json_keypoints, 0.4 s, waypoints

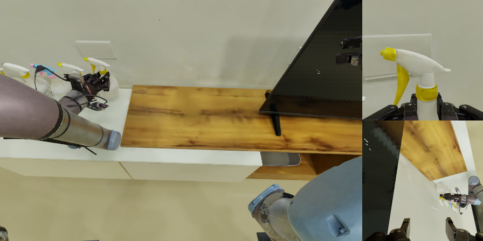R 425 -384 907, 50 72 -49, -82 57 0, 55. L 695 307 579, 93 -30 -23, -32 -95 -1, 30. Camera 74 9 1187, 53 -4 -85, -4 -100 2
{"right": {"points": [365.2, -469.5, 965.6, 455.8, -405.0, 906.8, 393.7, -362.2, 906.4]}, "left": {"points": [584.1, 343.6, 605.7, 687.2, 283.3, 578.3, 703.0, 330.8, 579.0]}}

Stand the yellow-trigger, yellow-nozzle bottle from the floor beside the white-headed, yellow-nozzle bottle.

{"right": {"points": [365.3, -469.5, 965.6, 455.8, -405.0, 906.7, 393.8, -362.2, 906.4]}, "left": {"points": [584.3, 344.5, 584.6, 691.8, 296.4, 559.3, 698.5, 315.4, 559.7]}}
